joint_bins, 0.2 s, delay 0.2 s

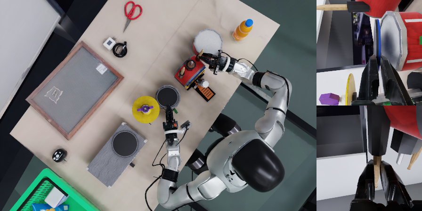R joints -39 -65 80 15 -94 57 -16, 369 -180 176, 84 51 18, -52 86 -2, 11. L joints -15 59 -51 -30 43 21 3, 301 57 112, 80 -58 -17, -14 9 -99, 6. Camera 257 149 1194, 7 -6 -100, -66 -75 0

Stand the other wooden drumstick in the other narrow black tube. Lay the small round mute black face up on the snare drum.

135 124 128 124 127 135 128 79 126 128 128 141 125 114 136 0
